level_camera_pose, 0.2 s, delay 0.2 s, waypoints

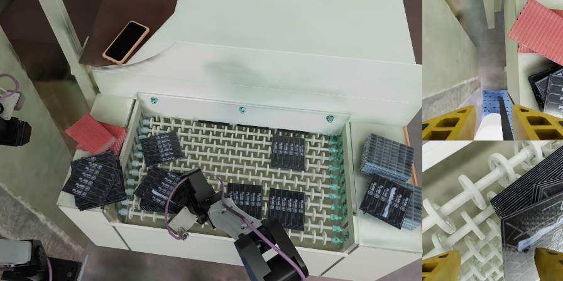R -74 1049 408, -39 86 34, -74 -51 44, 61. L -491 795 501, 6 90 44, 99 1 -15, 29. Camera 1213, 0 86 52, 100 0 0
R482762352461586534426449544061 L377699375506590544599501485029

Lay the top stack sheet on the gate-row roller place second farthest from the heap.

R479760354459583536428445543036 L378699375506590544599501485030
